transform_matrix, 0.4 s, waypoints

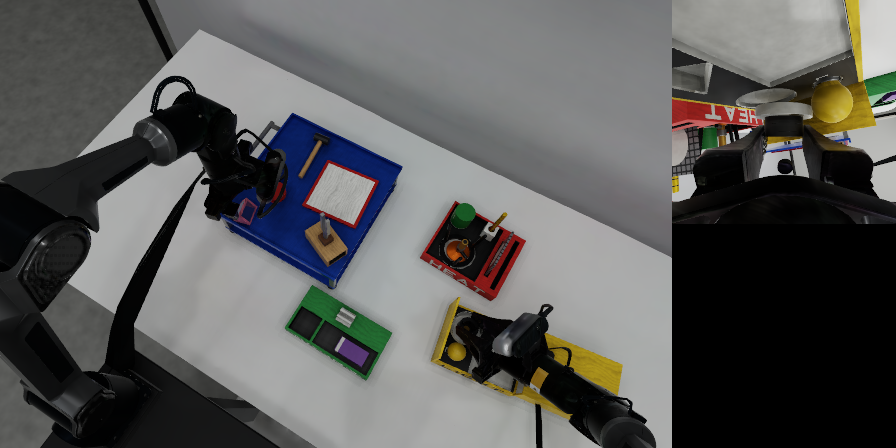R 406 -135 67, 24 83 -50, -91 37 17, 34. L 373 324 149, 0 0 -100, 97 23 0, 58. Camera 167 1 835, 34 20 -92, 52 -86 0
right matrix: -0.328 -0.913 0.241 0.406 -0.419 0.370 0.829 -0.135 -0.847 0.171 -0.504 0.067; gripper: 0.034
left matrix: -0.233 0.972 -0.002 0.373 0.972 0.233 0.000 0.324 0.000 -0.002 -1.000 0.149; gripper: 0.058

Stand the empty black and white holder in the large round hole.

right matrix: -0.310 -0.916 0.254 0.411 -0.415 0.371 0.831 -0.136 -0.855 0.152 -0.495 0.069; gripper: 0.000
left matrix: -0.242 0.970 0.003 0.373 0.970 0.242 0.005 0.324 0.004 0.004 -1.000 0.150
